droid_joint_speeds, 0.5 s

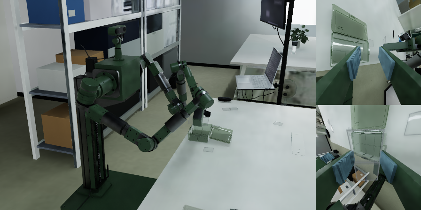R joints 159 -81 -111 -71 74 114 45, 594 -99 141, -6 63 -77, 3 -77 -64, 48. L joints -128 -100 135 -127 -21 108 -79, 559 35 181, 47 -59 -66, 2 -74 67, 34. Torso joints 571. Base. Camera 896 -1711 822, -30 89 -34, 95 32 0

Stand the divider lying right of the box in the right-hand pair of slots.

[-0.07, -0.25, 0.09, 0.08, -0.15, -0.14, 0.00, 0.56, 0.03, -0.02, 0.05, -0.02, 0.06, -0.08, -0.07, 0.67, 0.000, 0.000, 0.000, 0.000]
